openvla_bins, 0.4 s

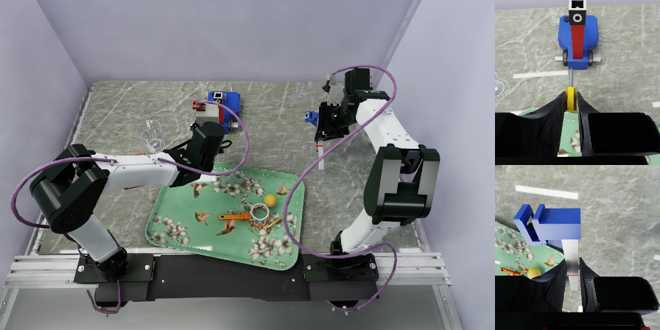R 219 -87 918, -32 7 95, 95 -1 32, 16. L -108 -93 913, 2 -63 77, 100 3 0, 15. Camera 878, 1 -53 -85

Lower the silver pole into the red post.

72 92 111 177 80 107 1 126 106 133 133 127 124 0
